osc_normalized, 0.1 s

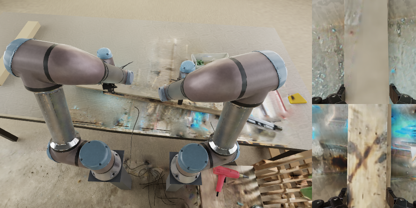R 437 -201 36, 1 0 -100, -99 17 -1, 73. L 511 242 35, 0 0 -100, -99 17 0, 78. Camera -189 -41 976, 53 0 -85, 3 -100 2

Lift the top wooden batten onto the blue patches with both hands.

[0.000, 0.000, 0.000, 0.000, 0.000, 0.000, 0.27, 0.000, -0.003, -0.001, 0.000, 0.000, 0.000, 0.15]
